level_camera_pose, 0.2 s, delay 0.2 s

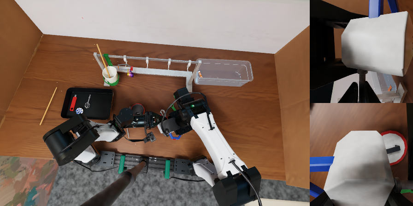R 97 726 148, -24 97 -6, -43 -5 90, 41. L 52 709 176, 99 8 8, -8 100 3, 5. Camera 871, 1 94 34, 100 -1 0
R524682287476597494457495590041 L513677294599508508492600503005

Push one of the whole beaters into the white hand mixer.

R524682287475597495457494590000 L513678293600508506492600503000
